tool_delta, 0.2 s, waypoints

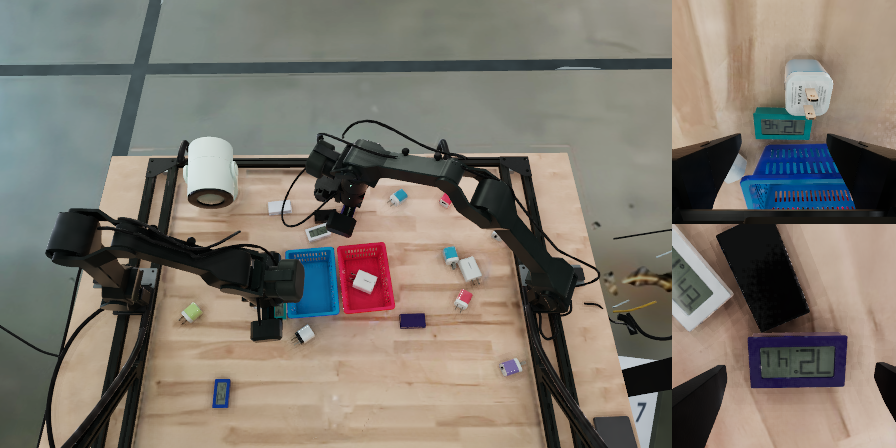R 21 993 495, -10 99 3, 32 0 95, 79. L -141 991 262, 20 98 2, -6 -1 100, 79. Camera 1031, -1 91 42, 100 1 0

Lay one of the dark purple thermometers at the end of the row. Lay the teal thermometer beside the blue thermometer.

R499500513499500500501 L502500513500501498501
